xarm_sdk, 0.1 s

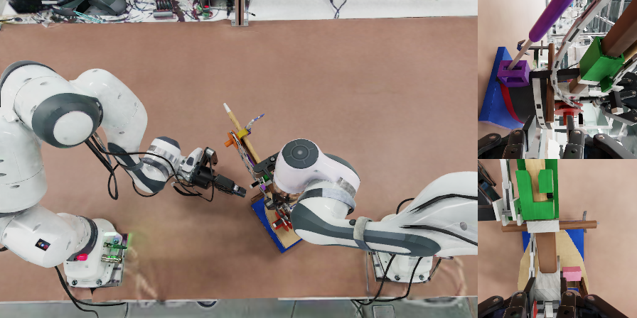R 88 -116 173, -8 -4 -100, 50 -87 -1, 29. L 133 11 109, -39 -92 0, 0 0 100, 36. Camera -85 18 1042, 34 0 -94, -1 -100 -1
right.set_servo_cartesian([87.6, -115.9, 172.6, -179.4, 5.1, 30.0])
right.set_gripper_position(290)
left.set_servo_cartesian([133.4, 11.5, 109.3, 90.3, -0.1, -22.9])
left.set_gripper_position(364)

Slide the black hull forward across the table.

right.set_servo_cartesian([87.7, -116.0, 172.5, -179.4, 5.2, 30.0])
right.set_gripper_position(0)
left.set_servo_cartesian([127.2, 7.9, 108.5, 90.4, 0.2, -22.4])
left.set_gripper_position(359)
